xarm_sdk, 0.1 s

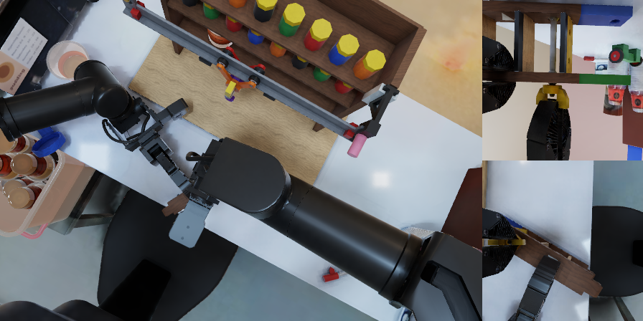R 321 -42 126, -2 -1 -100, -3 100 -1, 6. L 268 -10 86, -38 -93 2, 1 1 100, 12. Camera 303 -47 840, 12 -4 -99, 47 -88 9
right.set_servo_cartesian([321.0, -42.4, 125.6, -179.6, -1.1, -178.5])
right.set_gripper_position(52)
left.set_servo_cartesian([268.2, -9.7, 86.2, 89.1, 0.2, -22.1])
left.set_gripper_position(98)

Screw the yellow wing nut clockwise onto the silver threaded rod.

right.set_servo_cartesian([319.4, -43.7, 123.8, -179.6, -1.1, -195.0])
right.set_gripper_position(0)
left.set_servo_cartesian([267.9, -9.8, 86.2, 89.1, 0.2, -22.2])
left.set_gripper_position(0)
